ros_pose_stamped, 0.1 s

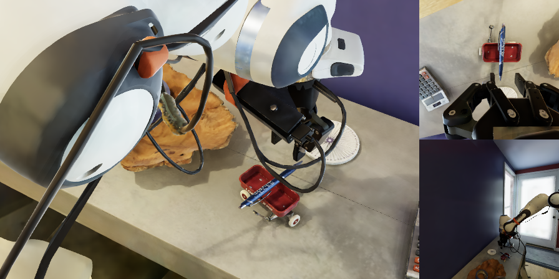R 625 17 125, 3 -3 -100, 6 100 -2, 44. Camera 72 -363 862, 48 47 -74, 70 -71 0
pose: {position: {x: 0.6254, y: 0.0166, z: 0.1250}, orientation: {x: 0.031, y: 0.999, z: -0.013, w: 0.016}}
gripper: {position: 0.0440}

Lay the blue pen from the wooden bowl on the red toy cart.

pose: {position: {x: 0.6178, y: 0.0183, z: 0.1450}, orientation: {x: 0.026, y: 1.000, z: 0.002, w: -0.001}}
